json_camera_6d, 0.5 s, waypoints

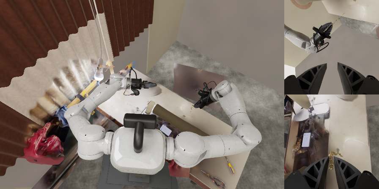R 375 84 1193, -49 42 77, 54 -55 64, 10. L 84 -64 1134, 99 6 12, -10 -25 96, 32. Camera 1274, 1 -47 -88
{"right": {"position": [0.375, 0.084, 1.193], "rotation": [-0.688, -0.724, -0.048, 0.535, -0.550, 0.641], "gripper": 0.010}, "left": {"position": [0.084, -0.064, 1.134], "rotation": [-0.085, 0.967, 0.239, -0.104, -0.247, 0.963], "gripper": 0.032}}

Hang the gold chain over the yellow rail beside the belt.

{"right": {"position": [0.264, -0.007, 1.151], "rotation": [-0.338, -0.914, -0.222, 0.446, -0.364, 0.818], "gripper": 0.000}, "left": {"position": [0.084, -0.064, 1.134], "rotation": [-0.085, 0.967, 0.239, -0.105, -0.247, 0.963], "gripper": 0.032}}
